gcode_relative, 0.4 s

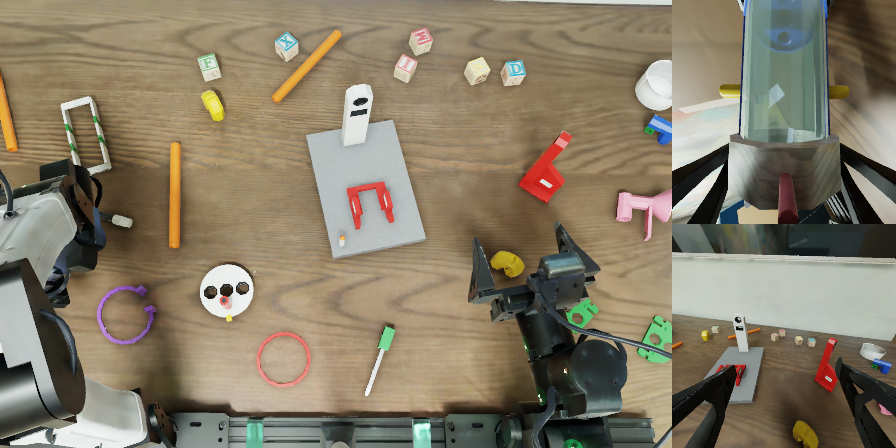R 242 -219 194, 99 16 -6, 17 -98 8, 101. L 172 466 113, -38 81 -45, 12 -44 -89, 94. Camera 40 33 856, 32 -3 -95, 0 -100 4

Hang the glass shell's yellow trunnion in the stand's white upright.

T2 G91 G1 X0.1 Y0.2 Z-0.4 A0.0 B-0.2 C-0.1 S53.5
